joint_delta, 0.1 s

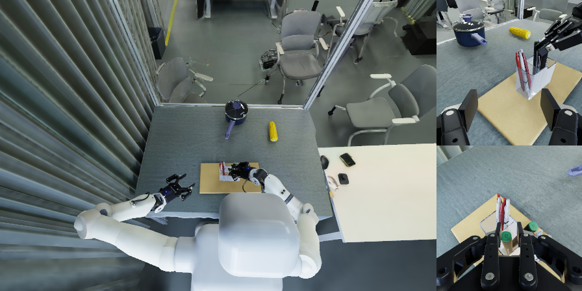R joints -32 -19 51 -91 44 -2 44, 441 0 155, 45 64 -62, 75 -65 -12, 27. L joints -67 73 -121 -117 -23 8 25, 344 224 222, 66 -67 -34, -71 -71 1, 70. Camera 2 47 1259, 47 3 -88, 3 -100 -2

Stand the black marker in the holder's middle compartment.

R500500500500500500500501 L500500500500500500500501
